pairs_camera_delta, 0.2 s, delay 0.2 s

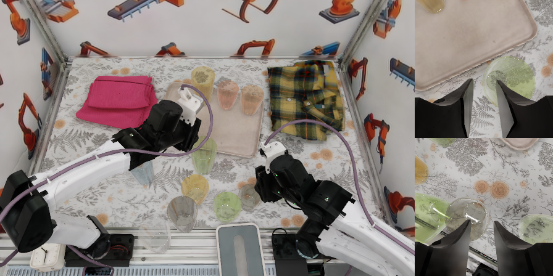R 158 135 884, -39 -16 91, 88 -35 32, 29. L -46 -11 899, 51 -26 82, 80 51 -33, 30. Camera 960, 1 -49 -87

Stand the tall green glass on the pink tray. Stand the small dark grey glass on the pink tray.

R: position x=+3 y=+1 z=+3 rotation rx=-0.4 ry=+0.9 rz=+0.7 grip=+1 | L: position x=-2 y=+1 z=-5 rotation rx=+0.3 ry=+0.3 rz=-0.2 grip=+1
